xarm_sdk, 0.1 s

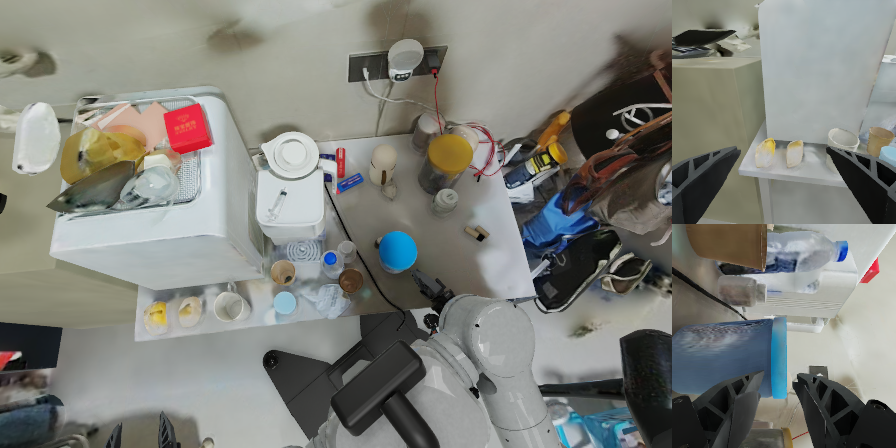R 153 -282 116, 100 8 4, -4 5 100, 31. L 252 407 258, 89 -37 -25, -38 -92 -1, 79. Camera 124 19 1033, 28 -21 -94, -61 -79 0
right.set_servo_cartesian([153.3, -282.2, 116.0, 87.7, 3.1, 94.7])
right.set_gripper_position(336)
left.set_servo_cartesian([252.3, 407.1, 257.6, -177.1, -75.3, -25.4])
left.set_gripper_position(850)

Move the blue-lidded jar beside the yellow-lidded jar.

right.set_servo_cartesian([171.7, -285.4, 115.6, 86.4, 4.5, 94.5])
right.set_gripper_position(302)
